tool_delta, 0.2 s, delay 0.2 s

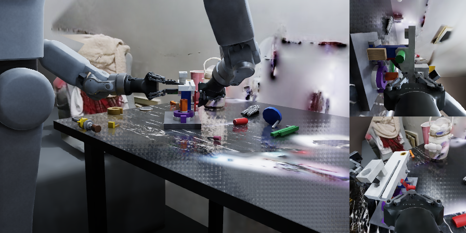R 81 243 1279, -34 61 72, 94 22 26, 0. L 20 178 1253, 97 0 -25, 0 -100 0, 16. Camera 304, 0 22 98, 100 0 0

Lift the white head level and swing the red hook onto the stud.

R505502503499500500500 L500500500500500500484
